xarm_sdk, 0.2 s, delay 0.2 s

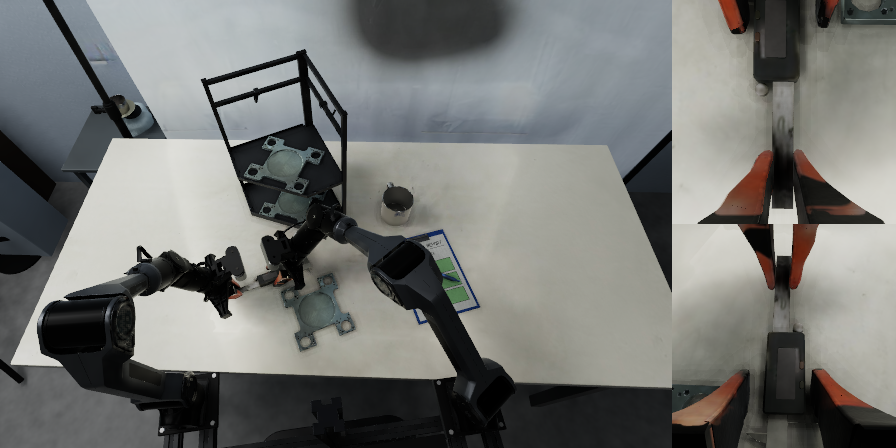R 292 141 19, -27 58 -77, 92 40 -3, 47. L 250 236 14, 15 -33 -93, -92 -39 -1, 14. Camera -102 -38 920, 52 2 -86, 2 -100 -2
right.set_servo_cartesian([291.9, 140.6, 18.8, -178.1, -39.8, 112.2])
right.set_gripper_position(401)
left.set_servo_cartesian([250.0, 235.7, 13.9, -179.6, -21.4, -66.9])
left.set_gripper_position(120)

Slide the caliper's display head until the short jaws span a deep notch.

right.set_servo_cartesian([292.4, 139.9, 17.9, -178.1, -39.4, 112.1])
right.set_gripper_position(150)
left.set_servo_cartesian([249.8, 235.5, 13.8, -180.0, -21.4, -66.8])
left.set_gripper_position(0)
